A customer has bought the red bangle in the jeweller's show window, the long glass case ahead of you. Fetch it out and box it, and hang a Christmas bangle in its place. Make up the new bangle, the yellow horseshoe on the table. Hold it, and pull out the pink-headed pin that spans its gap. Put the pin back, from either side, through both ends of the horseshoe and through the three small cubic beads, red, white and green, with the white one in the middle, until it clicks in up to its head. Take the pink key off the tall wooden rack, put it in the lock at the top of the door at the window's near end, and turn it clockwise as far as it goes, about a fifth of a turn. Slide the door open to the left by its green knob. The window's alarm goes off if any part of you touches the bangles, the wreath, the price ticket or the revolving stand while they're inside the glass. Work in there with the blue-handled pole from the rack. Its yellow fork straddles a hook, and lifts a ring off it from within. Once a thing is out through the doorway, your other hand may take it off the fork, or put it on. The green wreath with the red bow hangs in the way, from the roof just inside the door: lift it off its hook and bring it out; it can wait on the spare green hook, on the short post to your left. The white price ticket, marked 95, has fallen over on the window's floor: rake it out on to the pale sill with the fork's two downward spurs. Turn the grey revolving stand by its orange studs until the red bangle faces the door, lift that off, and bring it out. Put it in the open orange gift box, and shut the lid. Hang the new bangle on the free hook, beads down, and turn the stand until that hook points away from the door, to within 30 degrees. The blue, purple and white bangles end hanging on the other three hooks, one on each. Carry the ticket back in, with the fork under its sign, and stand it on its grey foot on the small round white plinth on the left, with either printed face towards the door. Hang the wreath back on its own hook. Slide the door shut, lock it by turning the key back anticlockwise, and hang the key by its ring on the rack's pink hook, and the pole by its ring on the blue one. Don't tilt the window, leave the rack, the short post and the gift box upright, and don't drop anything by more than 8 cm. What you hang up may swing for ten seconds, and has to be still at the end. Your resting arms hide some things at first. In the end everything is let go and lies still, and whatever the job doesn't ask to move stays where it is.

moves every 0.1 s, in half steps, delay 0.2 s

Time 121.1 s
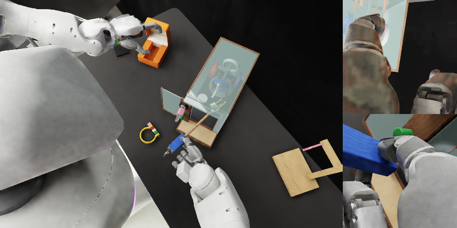C568 R506707307445509583509402516013e532626205 L479690398561579503549459577076e369620367

L570466429528546515505
L563482432526546516500
L558496433522544513500
L542504449517534510500
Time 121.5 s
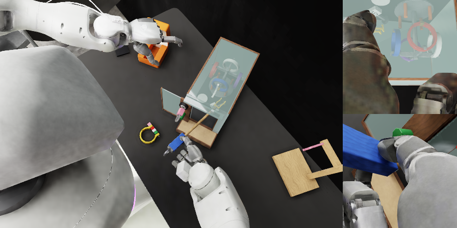C568 R506707307446509583509402516013e532626206 L494684380546589500580458543092e378619369

L527504465511524505500
L512502484505512503500
L503500495
hold
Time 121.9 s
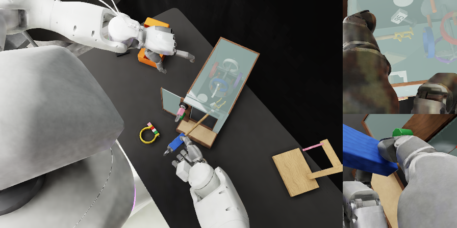C568 R506707307446509583509402516013e532626206 L502684371541591501590460519092e386619371

hold
hold
hold
hold
hold
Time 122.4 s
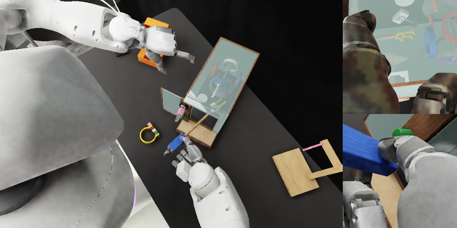C568 R506707307446509583509402516013e532626206 L502684370540592501590460518092e387619371

hold
hold
hold
hold
hold
